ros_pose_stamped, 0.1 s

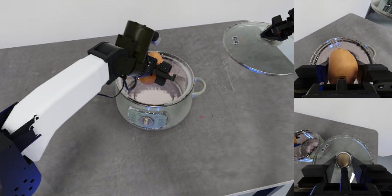R 442 -455 260, 62 22 -75, 31 -95 -2, 44. L 463 -144 164, 54 -51 -67, -69 -72 -1, 51. Camera -10 -23 612, 63 -13 -76, -20 -98 0
right_pose: {position: {x: 0.4415, y: -0.4550, z: 0.2598}, orientation: {x: -0.925, y: -0.145, z: -0.346, w: 0.065}}
right_gripper: {position: 0.0444}
left_pose: {position: {x: 0.4626, y: -0.1443, z: 0.1636}, orientation: {x: 0.848, y: -0.343, z: 0.375, w: 0.148}}
left_gripper: {position: 0.0512}

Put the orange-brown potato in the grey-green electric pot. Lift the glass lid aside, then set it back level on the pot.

right_pose: {position: {x: 0.4416, y: -0.4551, z: 0.2598}, orientation: {x: -0.925, y: -0.145, z: -0.346, w: 0.065}}
right_gripper: {position: 0.0000}
left_pose: {position: {x: 0.4770, y: -0.1565, z: 0.1172}, orientation: {x: 0.850, y: -0.343, z: 0.370, w: 0.149}}
left_gripper: {position: 0.0123}
